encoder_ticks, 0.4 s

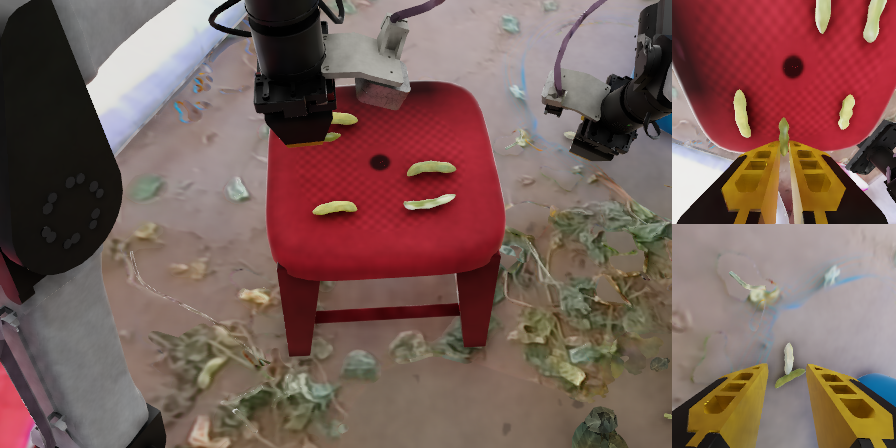R joints 4 161 133 -38 -14 -76, 609 -159 38, 39 27 -88, 92 -17 35, 38. L joints -12 107 99 -84 3 60, 333 158 264, -3 -4 -100, -95 -31 4, 8. Camera -24 7 687, 51 19 -84, 25 -97 -6
2091,3878,3564,1620,1890,1181,38,1909,3267,3179,1098,2080,2729,8

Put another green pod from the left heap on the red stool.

2087,3881,3568,1641,1883,1173,40,1903,3268,3179,1131,2084,2734,5
